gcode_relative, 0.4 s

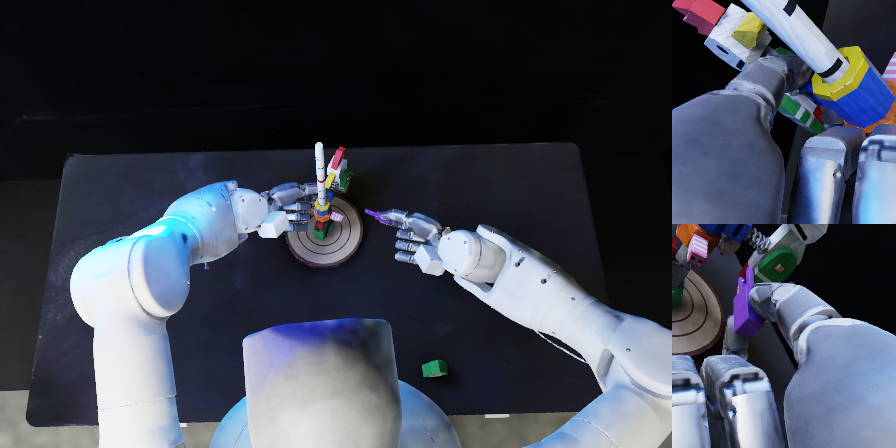R 502 -97 147, 42 91 -4, 4 3 100, 12, tips -43 -84 197, -42 -104 198, -26 -75 100, -5 -78 94, 13 -85 83. L 554 12 143, 19 -98 -2, -2 2 -100, 18, tips -41 83 194, -42 110 195, -25 76 99, -4 79 94, 15 84 84. Camera 67 -8 1231, 36 0 -93, -1 -100 -1

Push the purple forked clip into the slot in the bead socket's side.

T1 G91 G1 X2.0 Y4.7 Z-0.2 A0.0 B0.0 C0.0 S0.0
T2 G91 G1 X0.0 Y0.0 Z0.0 A0.0 B0.0 C0.0 S0.0
